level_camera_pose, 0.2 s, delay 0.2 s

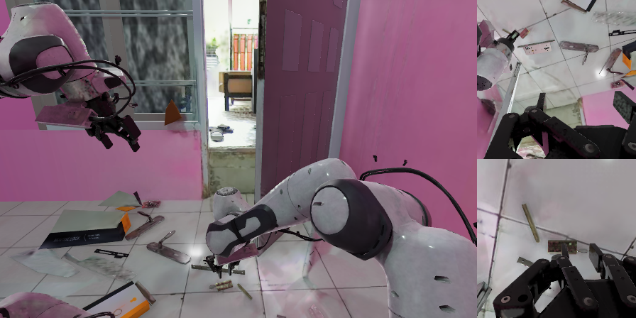R -50 677 709, -5 100 7, -92 -1 -39, 34. L -315 188 643, 14 90 41, -95 0 31, 88. Camera 798, 0 32 95, 100 0 0
R487669427495600507408499461034 L421547411514590541405500531088

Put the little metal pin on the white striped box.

R517668434498600505402499478033
